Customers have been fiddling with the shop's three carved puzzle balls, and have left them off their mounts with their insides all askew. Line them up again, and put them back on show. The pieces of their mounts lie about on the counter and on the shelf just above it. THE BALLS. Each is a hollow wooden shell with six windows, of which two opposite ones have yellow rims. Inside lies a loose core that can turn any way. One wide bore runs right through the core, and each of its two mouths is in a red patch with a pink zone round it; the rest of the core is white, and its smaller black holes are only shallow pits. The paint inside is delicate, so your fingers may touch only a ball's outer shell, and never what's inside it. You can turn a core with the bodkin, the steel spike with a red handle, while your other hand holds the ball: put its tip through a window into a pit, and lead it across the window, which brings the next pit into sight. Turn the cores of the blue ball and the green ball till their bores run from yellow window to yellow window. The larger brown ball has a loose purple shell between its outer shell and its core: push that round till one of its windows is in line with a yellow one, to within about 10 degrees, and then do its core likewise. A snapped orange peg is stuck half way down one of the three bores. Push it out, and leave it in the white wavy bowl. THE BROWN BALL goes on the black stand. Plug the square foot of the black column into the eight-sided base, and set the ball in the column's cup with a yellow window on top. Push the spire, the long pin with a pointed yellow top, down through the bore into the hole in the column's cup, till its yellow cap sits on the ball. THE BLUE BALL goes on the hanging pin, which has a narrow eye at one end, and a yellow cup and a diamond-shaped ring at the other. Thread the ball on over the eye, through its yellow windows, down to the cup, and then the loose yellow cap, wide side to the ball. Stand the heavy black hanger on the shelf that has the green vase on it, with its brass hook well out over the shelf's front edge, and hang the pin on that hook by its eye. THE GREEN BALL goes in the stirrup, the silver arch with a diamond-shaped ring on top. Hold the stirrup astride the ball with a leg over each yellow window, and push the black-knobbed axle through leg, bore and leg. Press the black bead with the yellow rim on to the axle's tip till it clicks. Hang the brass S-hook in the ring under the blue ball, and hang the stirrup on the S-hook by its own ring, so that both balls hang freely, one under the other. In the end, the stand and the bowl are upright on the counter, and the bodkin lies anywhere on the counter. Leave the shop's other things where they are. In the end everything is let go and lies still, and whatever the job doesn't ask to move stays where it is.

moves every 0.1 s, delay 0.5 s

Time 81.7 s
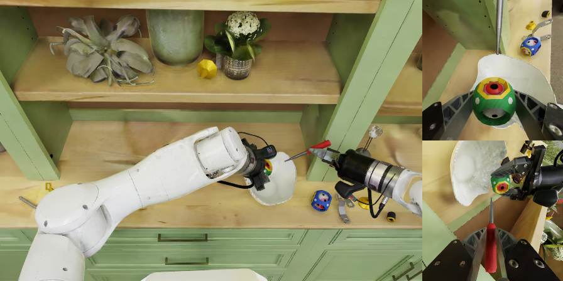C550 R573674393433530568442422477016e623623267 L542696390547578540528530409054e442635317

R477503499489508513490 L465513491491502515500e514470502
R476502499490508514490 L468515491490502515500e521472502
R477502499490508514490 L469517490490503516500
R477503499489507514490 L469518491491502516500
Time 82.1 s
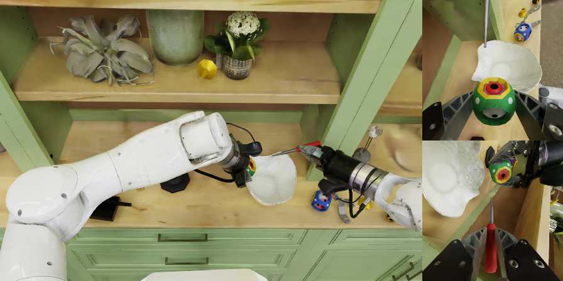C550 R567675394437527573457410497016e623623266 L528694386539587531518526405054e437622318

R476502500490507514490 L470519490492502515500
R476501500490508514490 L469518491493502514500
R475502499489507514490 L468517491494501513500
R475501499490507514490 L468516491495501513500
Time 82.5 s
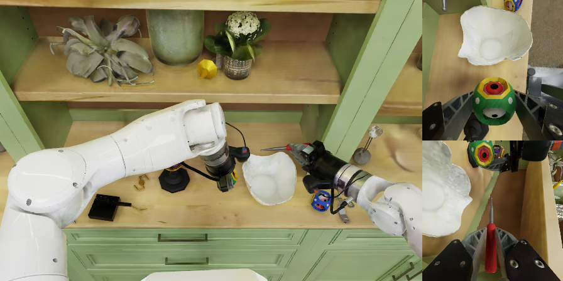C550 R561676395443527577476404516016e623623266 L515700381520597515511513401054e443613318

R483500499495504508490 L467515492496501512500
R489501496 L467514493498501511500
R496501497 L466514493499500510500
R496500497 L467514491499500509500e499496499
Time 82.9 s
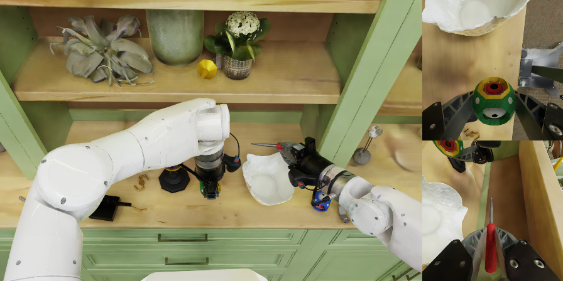C550 R554677396448529580499406533016e622624268 L502708376501600504506504400054e450611319

R496500498 L478509495499500506500e502495499
R496500498 L482508497499501506500
R497500498 L484510496499501505500
R498500498 L482512495500500505500
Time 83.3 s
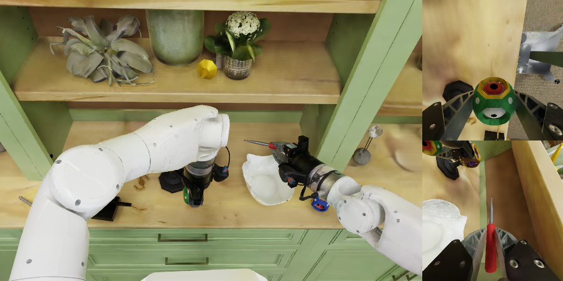C550 R550677396449529581507407537016e622624270 L490714372486599500505500400054e453611319

L486510496500500504500
L493510497
L497510499
L498510499
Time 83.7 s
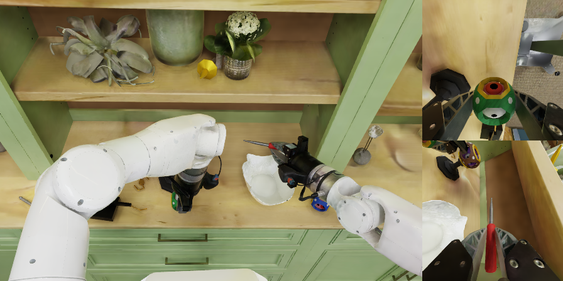C550 R550677396449529581507407537016e622624270 L482717370478598499504500400054e453610319

L498508500e506500500
L498508499e507499500
L497506501
L497506501
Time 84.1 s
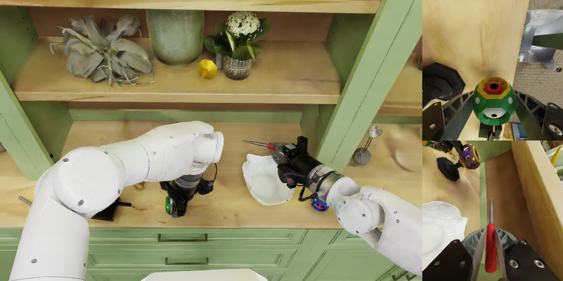C550 R550677396449529581507408537016e622624269 L478721369475597499504500400054e453612319

L498506499
L499504499499500500521
L499502499499500500521
L499501499500499501513
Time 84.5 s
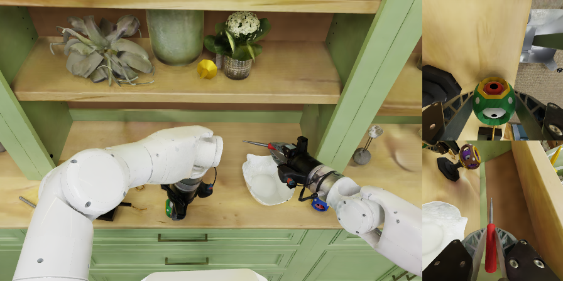C550 R550677396449529581507408537016e622624269 L478724369475597499504500400054e454613319

L499502499
L500502499
L499502499
hold
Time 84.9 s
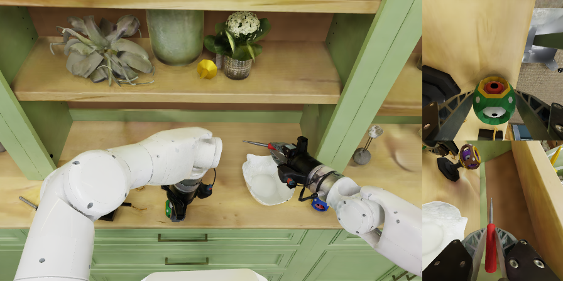C550 R549677396449529581507408537016e622624269 L478725370475597499504499400073e454614319

hold
hold
hold
hold
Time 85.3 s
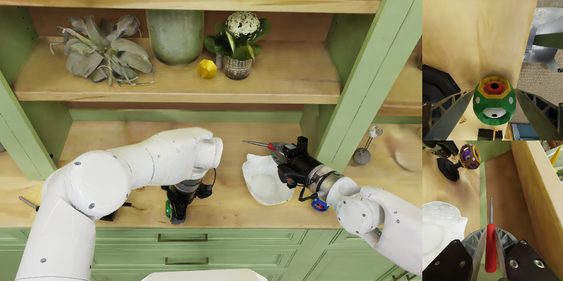C550 R549677396449529581507408537016e622624270 L478726369474597498504500400074e455613319

R494501499497504504490 L503488500
R487502498494508507490 L506477500
R480501497494509508490 L509470502
R480499497494509509490 L510470501
R481501496494509509490 L510469502501500498500
R481501496494509509490 L511468502502499497500
R480502495494508509490 L512467504504495492486
R481502495495508509490 L513467506506493488486
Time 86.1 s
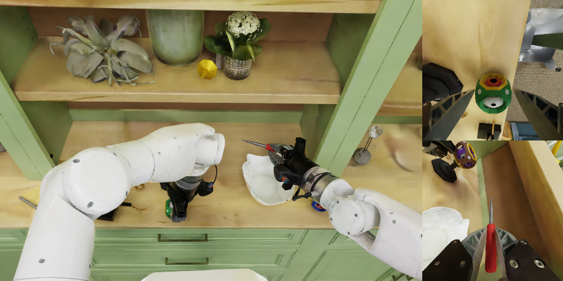C550 R547678395455531584518411543016e621625271 L479719369474596498505499400074e455609318

R482504494495509509490 L511470508508491487479e469476491
R481507493494509509490 L511473507509490486486e467479490
R480508493494509509490 L507472508508490486486
R481508493494509509490 L505470509507489485492
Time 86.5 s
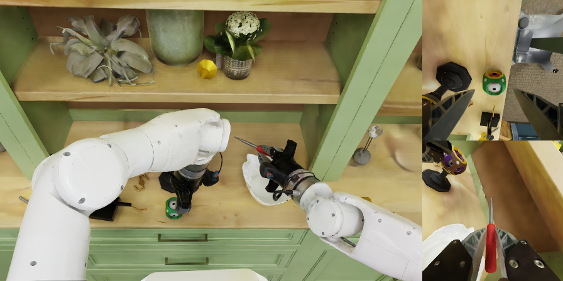C550 R540679393463534587536420547016e620627275 L484707370479598500508502400069e452602317

R481509491494508509490 L505467510507489485492
R481510491495508509490 L505466510507489486495e469490486
R482512491495509509490 L504464511507488486495e474487484
R481513490494509510490 L500464513507488487500
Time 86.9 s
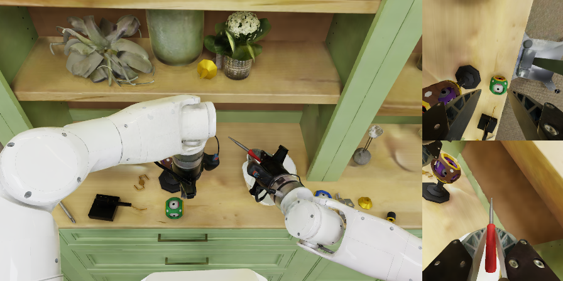C550 R534682391472538588554430547016e617631281 L488696373497599511523511403045e440595313

R482513490494509510490 L499464513506488487500
R483513491495509509490e484526508 L501464512506488487500
R483515492494509509490e483527507 L501463512506489488500e483489484
R485518492493509510490 L501464512505489488500e488484484
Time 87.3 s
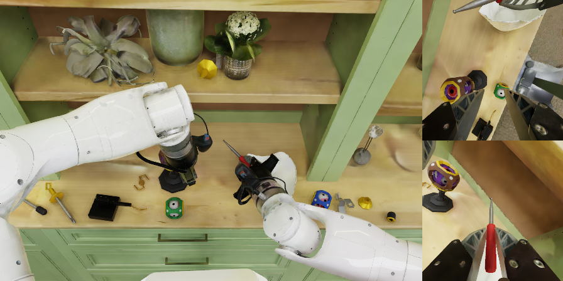C550 R528687387479542588568442544016e612637286 L490683378514597522542514410036e426593308

R489518495494510509490 L498464514506488490500
R490518495493510508490 L500466514505488491500
R490519496493510509490 L504464513505489491500e499484488
R492518498493510509490 L505463514506489491500e503480488
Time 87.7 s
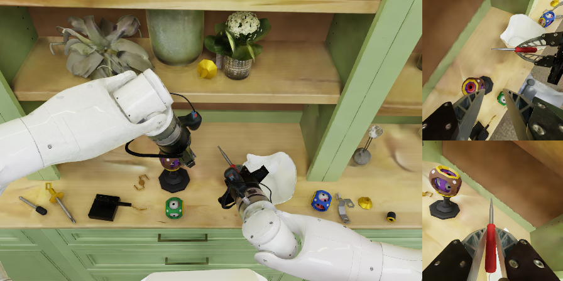C550 R521693383484548586581456539016e606646291 L490669382527591533559512420035e417592303

R493521497492510508490 L502465515505488494500
R494521499493510508490 L504468514504488495500
R494522499492510508490 L507466516505489495500
R496524499492510507490 L509466516504489496500
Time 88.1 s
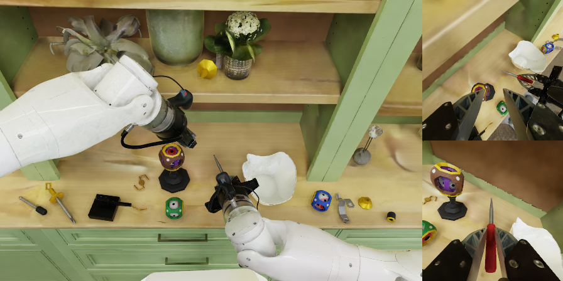C550 R516699380489554583591471530016e599654293 L491655388532583544574507433035e414587298

R496523500492510507490e483517498 L510465516504489496500e522480497
R497525500492509507490e484517497 L510466516504490497500e523481497
R499516501495506504490 L503479511503493499500
R501515501497505502490 L505483509502494499500
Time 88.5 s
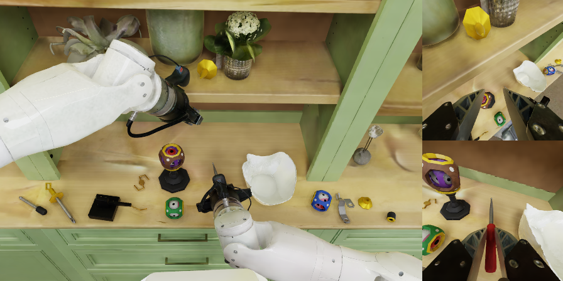C550 R513708377493563577597486520016e592660294 L492642394530578555585505447035e418580295

R500514501497504502490 L505483509502494498500
R500515500497504502490 L506481510503494498500
R501511502498503502490 L504485507502495499500
R501511501 L505489507501497499500
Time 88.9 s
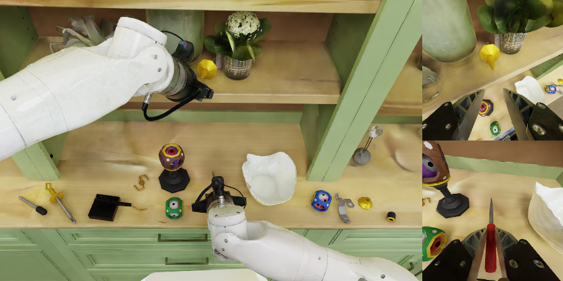C550 R511716377495570571599496510016e587666294 L495631400525574562592503460035e424575295

R502510502 L504492508501497499500
R502509501 L503495507
R502508501 L504496506501498499500
R502508501 L504496505
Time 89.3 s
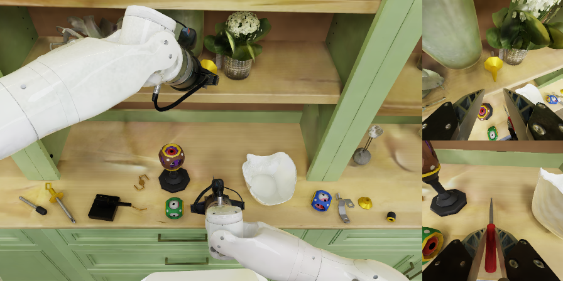C550 R510721376496572569600500506016e585667294 L496626403521572566595501468035e429573295

R502508501499501500490 L504496505501498499500
R501508501 L503496505
R501506501 L503497503
R502503501500501499521 L502498501
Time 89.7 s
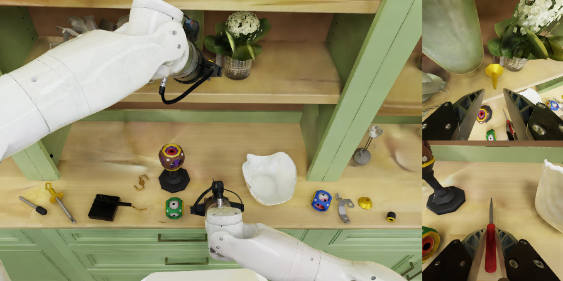C550 R510724377496573569600500506016e585668293 L497623406520571567596501472035e432572296

R502502501500501499521
R502502501500501500515
R502502501
R502502501
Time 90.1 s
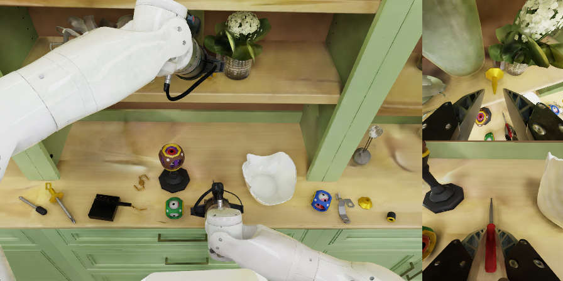C550 R510726377496573568600501505016e584668293 L498622408519571568596500474035e434572297

R502502502
hold
hold
hold
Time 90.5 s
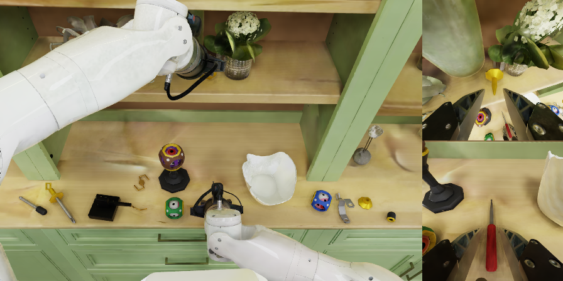C550 R510726376496573568600501504035e584669293 L498622408519571568596500473035e434572297

hold
hold
R500491492
R500482484
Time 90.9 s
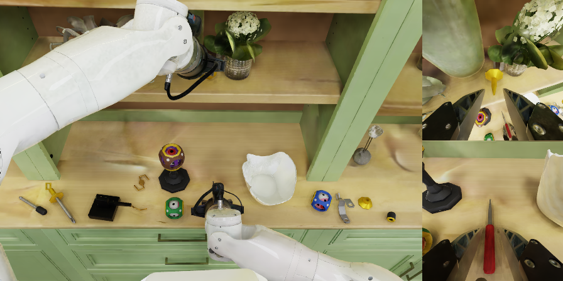C550 R510727377497573568600500504035e585669293 L498622408519571568596500473035e434572297

R487475486501492501500
R476474493502486502500
R472475502502483503500
R469477506502481503500
R470478508503481502500
R469480508503481502500
R469485507502482501500
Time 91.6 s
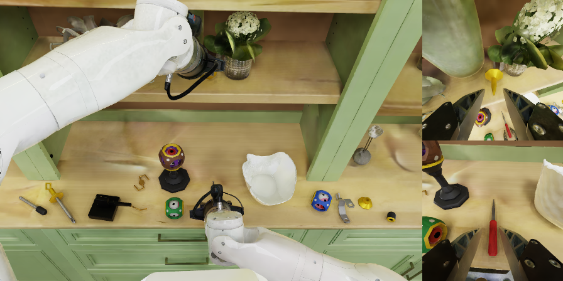C550 R507719372491573568599501513035e587667293 L498622408519571568596500473035e434572297

R471487506502482501500
R468489502503481502500e497492509
R468491500503482502500e496492510
R467495496502482502500
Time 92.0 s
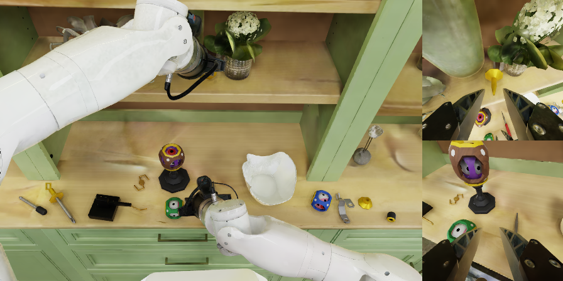C550 R492711374468570564591505541035e589662296 L498622408519571568596500473035e434572297

R466495496503482501500
R468498496503482500500
R466498495502482501500
R467499497502483501500
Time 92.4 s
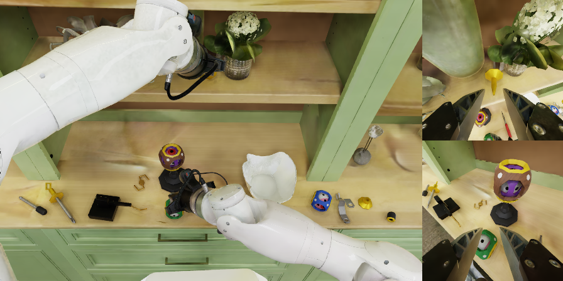C550 R479707374449567554577506564035e588658301 L498622408519571568596500473035e434572297

R467499499502483500500
R466501501502483499500
R466501503502484498500
R481501504502491498500
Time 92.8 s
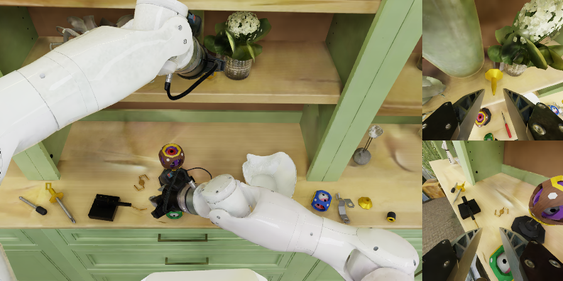C550 R464706370434564541556505583035e583653306 L498622408519571568596500473035e434572297

R485501505501493499500
R482503504501491499500
R479502504501491499500
R489501504501495499500
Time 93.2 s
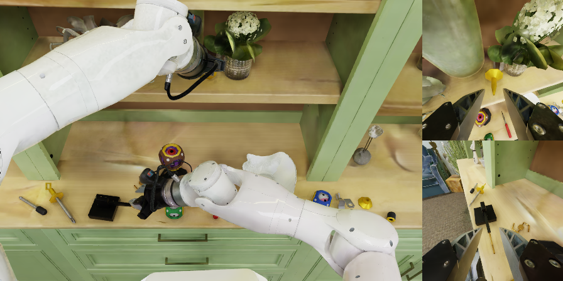C550 R449706369426563524533503594035e574648313 L498622408519571568596500473035e434572297

R492503505501497499500
R491504503500497499500
R490503502500497499500
R493502503
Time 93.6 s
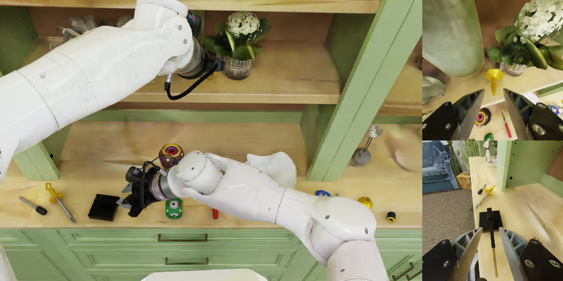C550 R441706369424563515521502598035e565645317 L498622408519571568596500473035e434572297

R495502503501499499500e492503500
R495503501501498500500
R493502501
R494503502500499500500
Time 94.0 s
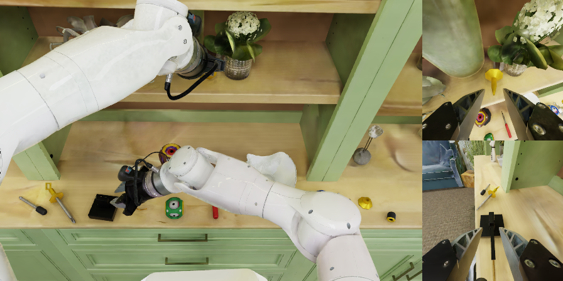C550 R437708370424564512517501599035e559644318 L498622408519571568596500473035e434572297

R495502500
R499501501
hold
hold
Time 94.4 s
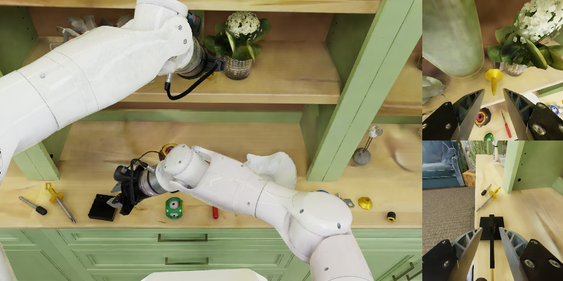C550 R435708370424564511515500599035e556644318 L498622408519571568596500473035e434572297

hold
hold
R493507502 L502509507
R486514503 L504517512
